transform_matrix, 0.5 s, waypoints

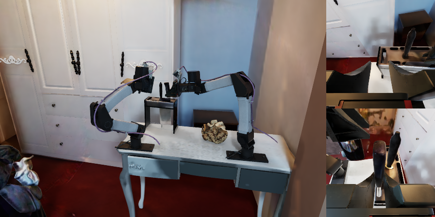R 240 165 265, 12 98 -13, 99 -12 3, 16. L 214 290 300, 98 3 -19, 0 -99 -15, 41. Camera -1103 -40 674, 92 16 -35, 17 -99 0
right matrix: -0.011 0.993 0.121 0.240 0.128 -0.118 0.985 0.165 0.992 0.026 -0.126 0.265; gripper: 0.016
left matrix: 0.192 0.003 0.981 0.214 -0.142 -0.989 0.031 0.290 0.971 -0.146 -0.190 0.300; gripper: 0.041

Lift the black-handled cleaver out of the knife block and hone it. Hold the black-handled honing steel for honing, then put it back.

right matrix: -0.015 0.992 0.125 0.239 0.129 -0.122 0.984 0.165 0.992 0.031 -0.126 0.243; gripper: 0.000
left matrix: 0.192 0.003 0.981 0.214 -0.142 -0.989 0.031 0.290 0.971 -0.145 -0.189 0.300; gripper: 0.042
